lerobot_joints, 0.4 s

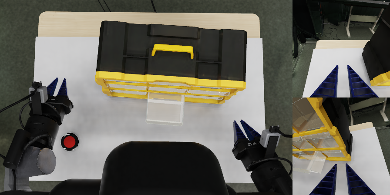R joints 47 -49 12 -122 -23 -7 -65, 226 -276 171, 84 28 -46, 14 -94 -31, 22. L joints 27 11 0 -116 43 22 117, 353 254 158, 89 -14 -43, -10 -99 11, 22. Camera 134 -5 1233, 16 0 -99, 0 -100 0
{"right_j1.pos": 46.5, "right_j2.pos": -48.8, "right_j3.pos": 12.2, "right_j4.pos": -121.8, "right_j5.pos": -23.4, "right_j6.pos": -7.1, "right_j7.pos": -65.0, "right_grip.pos": 22, "left_j1.pos": 26.8, "left_j2.pos": 11.5, "left_j3.pos": 0.3, "left_j4.pos": -116.4, "left_j5.pos": 43.1, "left_j6.pos": 21.7, "left_j7.pos": 117.0, "left_grip.pos": 22}

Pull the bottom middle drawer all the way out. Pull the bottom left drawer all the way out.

{"right_j1.pos": 39.7, "right_j2.pos": -45.2, "right_j3.pos": 26.2, "right_j4.pos": -109.0, "right_j5.pos": -26.0, "right_j6.pos": -23.5, "right_j7.pos": -57.3, "right_grip.pos": 22, "left_j1.pos": 27.6, "left_j2.pos": 28.6, "left_j3.pos": -23.9, "left_j4.pos": -106.2, "left_j5.pos": 61.6, "left_j6.pos": -11.9, "left_j7.pos": 108.4, "left_grip.pos": 21}
